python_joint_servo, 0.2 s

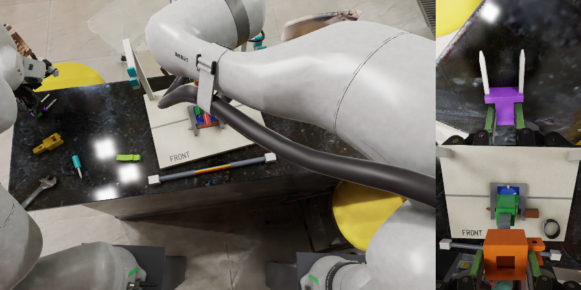R joints 35 9 2 -106 2 115 20, 472 65 280, -3 3 -100, 32 -95 -4, 45. L joints 20 32 10 -114 12 139 56, 477 626 17, -21 14 -97, -56 -83 0, 18. Camera 75 5 917, 32 2 -95, 4 -100 -1
right.servo_j([0.617, 0.152, 0.042, -1.855, 0.035, 2.009, 0.352])
right.gripper.move(0.045)
left.servo_j([0.355, 0.565, 0.179, -1.993, 0.205, 2.420, 0.976])
left.gripper.move(0.018)

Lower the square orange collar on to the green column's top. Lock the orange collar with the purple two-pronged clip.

right.servo_j([0.629, 0.175, 0.042, -1.836, -0.004, 2.020, 0.388])
right.gripper.move(0.004)
left.gripper.move(0.000)
